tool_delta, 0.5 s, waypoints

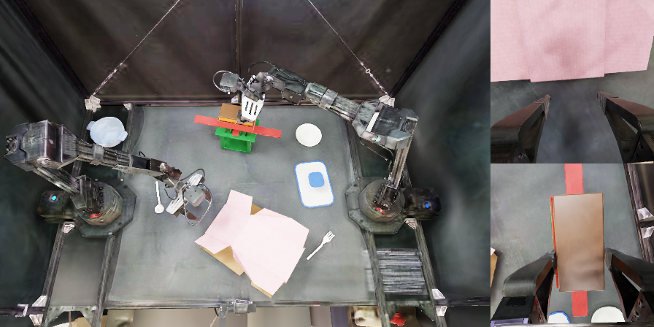R -4 838 565, -41 91 8, 21 1 98, 54. L -126 987 282, 55 75 -36, -55 0 -83, 59. Camera 1033, 1 91 42, 100 -1 0

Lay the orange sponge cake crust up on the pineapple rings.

R498500503500500500465 L500500500500500500499
